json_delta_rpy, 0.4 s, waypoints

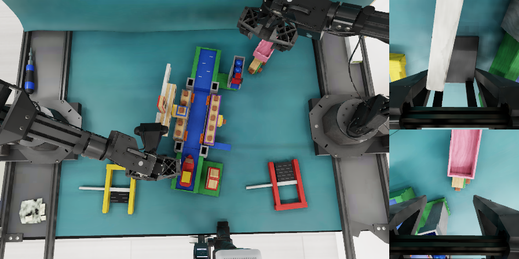R 227 -194 167, 22 -10 -97, -47 -88 -2, 62. L -129 121 26, -1 0 -100, 2 -100 -1, 51. Camera -164 7 800, 21 0 -98, -2 -100 0

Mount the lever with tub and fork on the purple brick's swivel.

{"right": {"position": {"x": 10.8, "y": -26.9, "z": -60.6}, "rotation": {"roll": -0.9, "pitch": -0.2, "yaw": -5.5}, "grip": 0.97}, "left": {"rotation": {"roll": -0.1, "pitch": 0.1, "yaw": 0.0}, "grip": 0.57}}
